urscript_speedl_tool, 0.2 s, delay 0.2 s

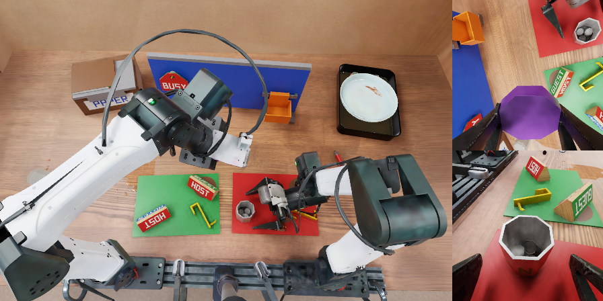R 82 763 206, -89 44 -12, -15 -4 99, 90. L -22 565 290, 27 92 28, -24 35 -90, 54. Camera 799, 1 89 45, 100 -1 0

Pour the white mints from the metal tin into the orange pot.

speedl(in_tool([-0.007, -0.002, 0.024, 0.02, -0.01, -0.02]), a=5) # right
rq_move(13) # right
speedl(in_tool([0.000, 0.000, 0.000, 0.00, 0.00, 0.00]), a=5) # left
rq_move(219) # left
